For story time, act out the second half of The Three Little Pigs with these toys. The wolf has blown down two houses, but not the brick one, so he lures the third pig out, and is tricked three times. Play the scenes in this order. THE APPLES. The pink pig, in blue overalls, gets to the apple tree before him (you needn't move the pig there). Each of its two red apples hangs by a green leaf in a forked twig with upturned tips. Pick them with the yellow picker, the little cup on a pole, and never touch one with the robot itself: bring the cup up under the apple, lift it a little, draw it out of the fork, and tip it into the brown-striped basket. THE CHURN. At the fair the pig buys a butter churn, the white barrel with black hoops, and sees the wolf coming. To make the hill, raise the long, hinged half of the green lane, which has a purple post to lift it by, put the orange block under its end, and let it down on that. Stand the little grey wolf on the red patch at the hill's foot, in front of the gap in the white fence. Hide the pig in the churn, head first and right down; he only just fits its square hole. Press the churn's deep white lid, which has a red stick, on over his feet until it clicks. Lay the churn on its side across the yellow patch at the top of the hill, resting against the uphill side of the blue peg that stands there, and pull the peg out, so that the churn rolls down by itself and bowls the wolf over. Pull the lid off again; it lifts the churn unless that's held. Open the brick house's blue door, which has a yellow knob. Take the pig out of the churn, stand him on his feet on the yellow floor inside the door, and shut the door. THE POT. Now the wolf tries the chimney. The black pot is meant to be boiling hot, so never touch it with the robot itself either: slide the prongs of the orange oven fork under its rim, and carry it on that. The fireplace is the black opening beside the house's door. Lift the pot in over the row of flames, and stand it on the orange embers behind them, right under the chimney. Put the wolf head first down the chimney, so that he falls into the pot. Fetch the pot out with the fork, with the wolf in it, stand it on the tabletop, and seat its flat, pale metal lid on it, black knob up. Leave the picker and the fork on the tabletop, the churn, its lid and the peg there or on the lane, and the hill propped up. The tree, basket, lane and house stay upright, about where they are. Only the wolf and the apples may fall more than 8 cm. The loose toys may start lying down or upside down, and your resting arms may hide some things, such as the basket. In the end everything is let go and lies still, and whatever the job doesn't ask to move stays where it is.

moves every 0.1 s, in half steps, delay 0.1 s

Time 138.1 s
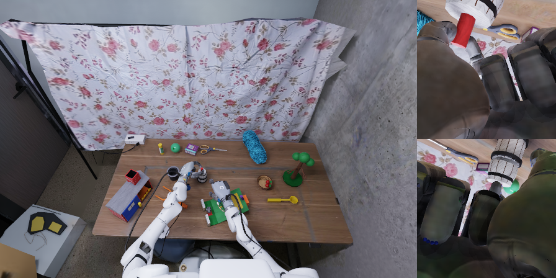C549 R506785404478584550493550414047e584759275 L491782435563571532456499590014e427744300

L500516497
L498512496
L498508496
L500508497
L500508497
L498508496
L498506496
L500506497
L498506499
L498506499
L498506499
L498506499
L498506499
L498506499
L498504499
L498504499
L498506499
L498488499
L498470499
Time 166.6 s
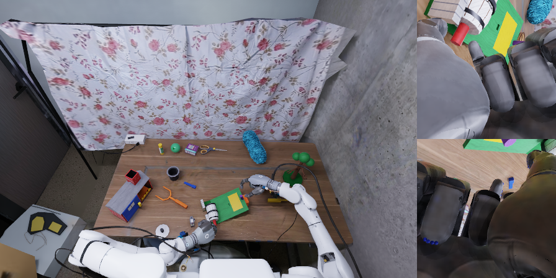C549 R552772391457589486530500405039e623736288 L500791349500568574589467531032e396700301

L499506489500504497500e504494511
L503504487500506497500
L499502494
hold
L498498503
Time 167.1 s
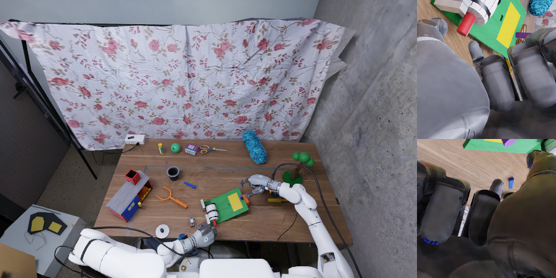C549 R552772391457589486530500405039e623736288 L500792346503568573589465529032e396700302

hold
L498498503
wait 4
L521510512502504501500
L543520523502508501500
L552524528500510500500
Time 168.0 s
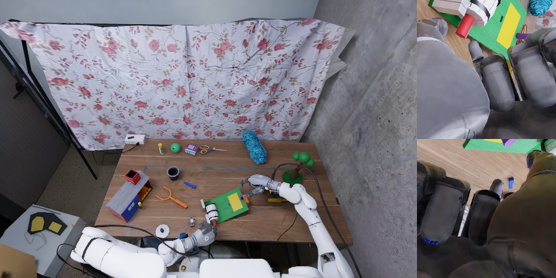C549 R552772391457589486530500405039e623736288 L502794348504568573590466527032e397700304

L549524528500510500500
L533524526502508501500
L518522522
L508524522
L507522521
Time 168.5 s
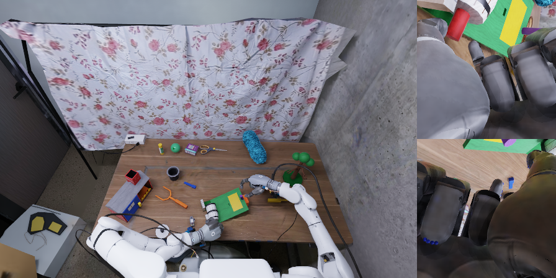C549 R552772391457589486530500405039e623736288 L510799355507567573591466522032e404705314

L506512512501500498469
L503504502500500500469
L504502498498500499491
L504502498498500499490
L502502497500502500490
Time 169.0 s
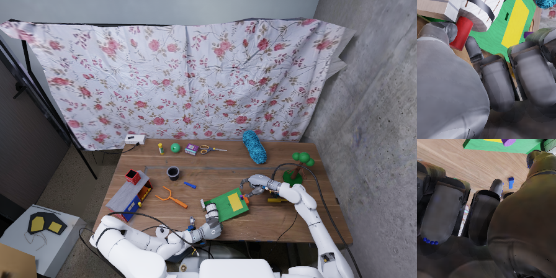C549 R552772391457589486530500405039e623736288 L510801358507567574591466522013e406706315

L507484498
L510466500
L512450504
L511446509
L511446509e483476486
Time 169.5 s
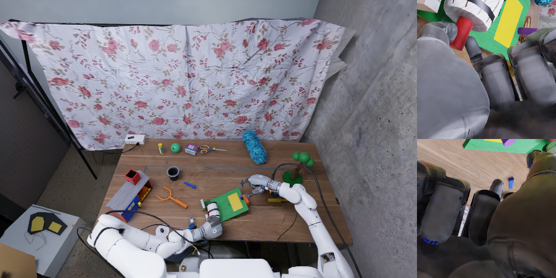C549 R552772391457589486530500405039e623736288 L512796357507568573592466522013e404703315

L511446509e484478485
L508462509
L505480507
L500494503
L500496503
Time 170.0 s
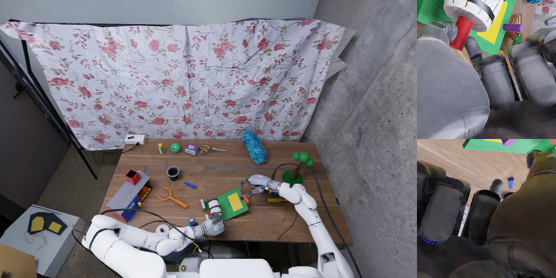C549 R552772391457589486530500405039e623736288 L514788358508567573592466522013e402699313

L502496501
L500496503
L500496503
L502496501
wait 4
L497490520490492490490
L495478539480484480490
L494470553480482477490
L494470553479484478490
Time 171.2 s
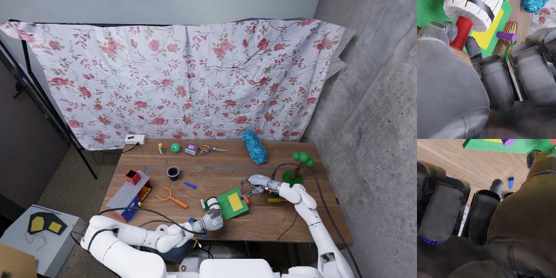C549 R552772391457589486530500405040e623736288 L513785364510575565584459534013e401698313

L495472552479484478490
L494470553480482477490
L495476552480482477490
L495480552479484478490
L494484549479484478490
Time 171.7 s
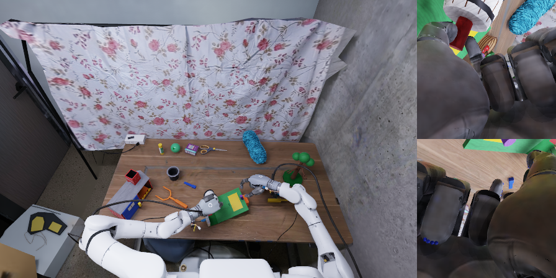C549 R552772391457589486530500405040e623736288 L512779376518585550568453556013e400696312

L494486549480484477490
L494488549479484478490
L494492549479484478490
L498490547479484475490
L497492546477484477490
